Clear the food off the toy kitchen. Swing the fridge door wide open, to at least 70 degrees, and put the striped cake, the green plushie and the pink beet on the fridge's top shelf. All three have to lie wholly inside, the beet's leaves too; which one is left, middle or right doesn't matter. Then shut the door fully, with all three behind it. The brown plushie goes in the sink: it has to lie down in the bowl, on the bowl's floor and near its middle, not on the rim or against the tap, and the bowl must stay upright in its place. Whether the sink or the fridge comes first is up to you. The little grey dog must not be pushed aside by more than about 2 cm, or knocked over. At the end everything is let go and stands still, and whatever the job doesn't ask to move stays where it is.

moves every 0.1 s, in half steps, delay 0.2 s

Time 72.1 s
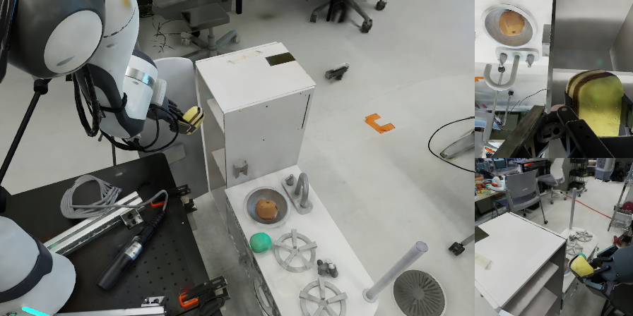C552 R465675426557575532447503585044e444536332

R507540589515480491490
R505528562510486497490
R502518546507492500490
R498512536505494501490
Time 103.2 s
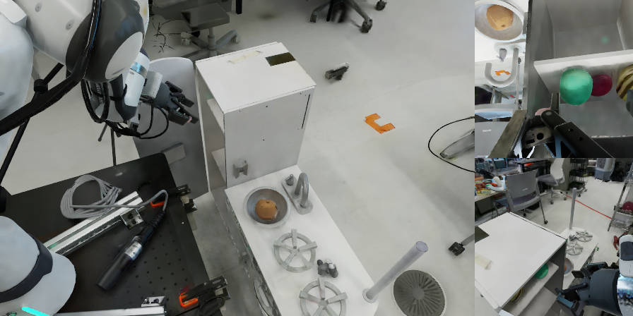C552 R468677434566572520472499596064e447544342

R510410470483510561460
R508402479484510566460
R496406500486510569469
R481414519488512573478
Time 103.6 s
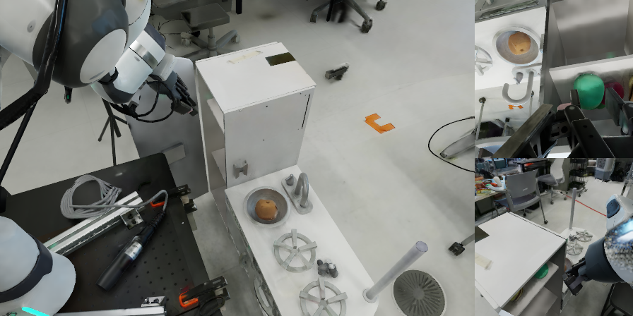C552 R469665429541591508480501598022e447537330

R463426543489512574488
R447436560489514579500
R436442576491514582500
R430448586491514587500
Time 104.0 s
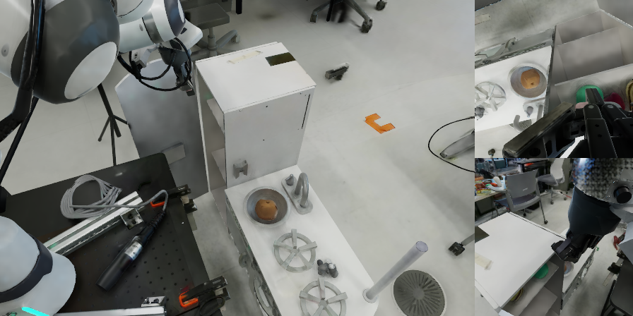C552 R465651432509600501488500599000e449537324

R428454594493514586500
R424460602493512586500
R413472620494510576500
R405484637495508569500
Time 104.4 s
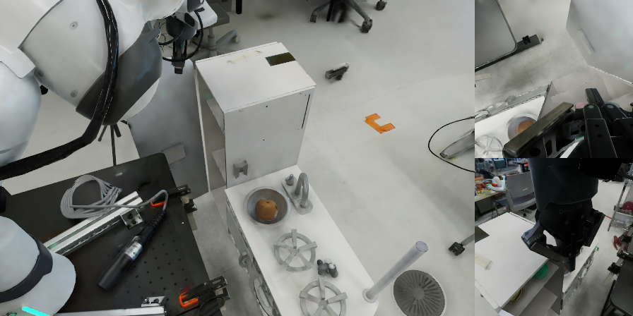C552 R457643442476597500496499600000e456546328

R406498638495506557500
R413508634493504546500
R432526608491504536500
R450538588490504530500
